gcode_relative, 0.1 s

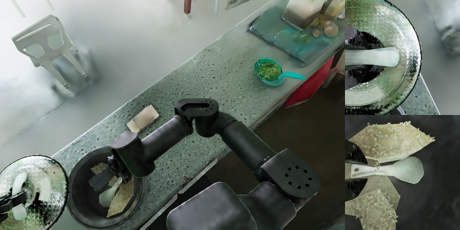R 345 157 78, -6 29 -96, 98 22 1, 24. L 451 437 278, 35 -14 -93, -38 -93 0, 24. Camera 153 28 1010, 30 -21 -93, -58 -82 0

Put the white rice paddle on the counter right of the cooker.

T1 G91 G1 X-1.9 Y-0.9 Z7.5 A-0.1 B0.4 C-0.1 S0.0
T2 G91 G1 X0.0 Y0.0 Z0.0 A0.0 B0.0 C0.0 S0.0
